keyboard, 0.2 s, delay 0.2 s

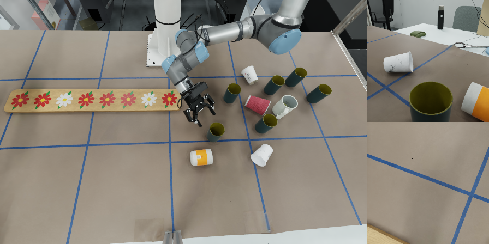R -776 636 297, 10 99 0, -91 9 -40, 88. L 147 704 329, 59 50 -64, -74 0 -68, 88. Camera 810, 4 91 41, 100 -5 0

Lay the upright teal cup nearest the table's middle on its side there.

L> d7 f5 s7
